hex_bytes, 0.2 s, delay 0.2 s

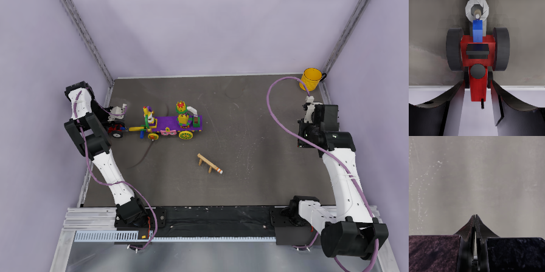R 332 775 410, 3 80 60, 100 0 -5, 0. L -495 903 568, 24 97 0, 1 0 -100, 36. Camera 954, -4 87 49, 100 4 0

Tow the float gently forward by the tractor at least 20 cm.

800800800800800800FFF83F80D77D7FC7F07AD972
